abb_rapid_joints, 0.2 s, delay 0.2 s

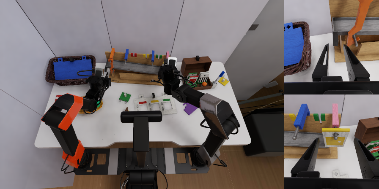R joints 38 101 -73 -2 -41 19, 419 -148 219, 93 -9 -35, -10 -99 0, 66. L joints -21 104 -39 -54 16 3, 449 217 137, 96 -6 -26, -9 -99 -11, 28. Camera -113 -1 855, 50 -1 -87, -1 -100 0
T_ROB_R: MoveAbsJ [38.3,101.1,-73.0,-1.9,-40.6,18.6], vmax, fine, tool0;
T_ROB_R: g_MoveTo 66.1;
T_ROB_L: MoveAbsJ [-21.5,104.0,-38.8,-53.9,16.3,3.0], vmax, fine, tool0;
T_ROB_L: g_MoveTo 27.9;

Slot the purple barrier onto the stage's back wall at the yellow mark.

T_ROB_R: MoveAbsJ [35.1,94.7,-70.4,13.4,-34.6,32.4], vmax, fine, tool0;
T_ROB_R: g_MoveTo 45.9;
T_ROB_L: g_MoveTo 28.4;
